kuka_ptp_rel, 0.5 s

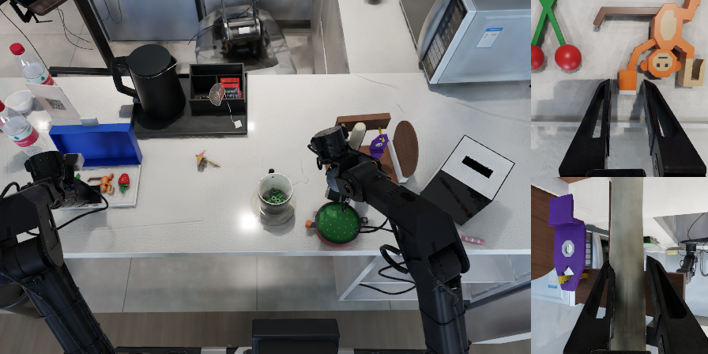R joints 28 129 -98 17 -39 -146, 504 -177 138, 73 -31 -61, 38 92 0, 23. L joints 24 129 -78 12 -10 18, 434 497 23, 45 4 -89, 7 -100 -1, 23. Camera 2 28 918, 48 1 -88, 1 -100 0

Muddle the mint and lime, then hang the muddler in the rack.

R: PTP_REL {A1 -1.13, A2 4.69, A3 -9.02, A4 3.61, A5 0.75, A6 -1.04}
R: GRIP(0.0)
L: PTP_REL {A1 0.10, A2 0.03, A3 -0.60, A4 0.73, A5 -0.26, A6 0.12}
L: GRIP(22.5)
